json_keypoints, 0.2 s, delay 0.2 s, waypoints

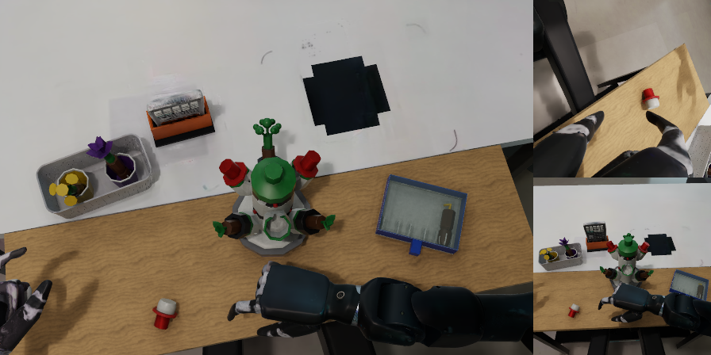R 283 74 117, -14 64 -76, 44 73 53, 47, tips 1 88 169, 0 151 180, -12 94 122, -29 102 125, -46 105 121. L 383 345 221, 46 -87 19, 85 50 20, 45, tips -3 100 159, -3 167 162, 11 110 106, 31 106 108, 49 108 108. Camera 181 63 1005, 34 -5 -94, -15 -99 0
{"right": {"points": [300.2, -2.3, 207.7, 268.8, 50.2, 99.2, 297.8, 98.5, 134.7], "thumb": [0.6, 88.2, 169.3], "index": [0.1, 151.2, 180.1], "middle": [-12.2, 94.1, 122.2], "ring": [-29.0, 101.9, 124.8], "little": [-45.5, 105.5, 120.6]}, "left": {"points": [327.3, 449.2, 199.1, 410.5, 361.4, 227.7, 355.7, 329.2, 215.1], "thumb": [-2.8, 99.9, 158.8], "index": [-2.9, 166.8, 161.9], "middle": [11.4, 110.0, 106.3], "ring": [30.6, 105.7, 107.6], "little": [49.2, 108.5, 107.9]}}

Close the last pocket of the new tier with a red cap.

{"right": {"points": [298.0, 28.0, 208.6, 271.8, 75.3, 95.7, 298.3, 128.9, 134.4], "thumb": [0.6, 88.6, 169.2], "index": [0.1, 150.6, 180.1]}, "left": {"points": [327.1, 449.0, 196.9, 412.3, 362.3, 226.0, 353.5, 327.9, 212.4], "thumb": [-2.7, 100.9, 158.6], "index": [-2.9, 166.4, 161.9], "ring": [30.7, 105.7, 107.7]}}
